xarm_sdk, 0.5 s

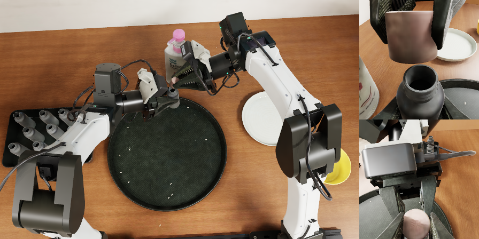R 399 19 222, -14 94 -32, 99 11 -10, 23. L 390 35 158, 24 -91 -33, -96 -26 2, 30. Camera 24 20 891, 37 0 -93, -5 -100 -2
right.set_servo_cartesian([398.7, 19.0, 221.7, -162.6, -70.7, 80.0])
right.set_gripper_position(212)
left.set_servo_cartesian([390.0, 34.7, 157.6, 176.7, -71.0, -71.6])
left.set_gripper_position(272)

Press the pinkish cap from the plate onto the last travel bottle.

right.set_servo_cartesian([396.4, 19.8, 210.3, -160.9, -70.3, 78.5])
right.set_gripper_position(0)
left.set_gripper_position(0)
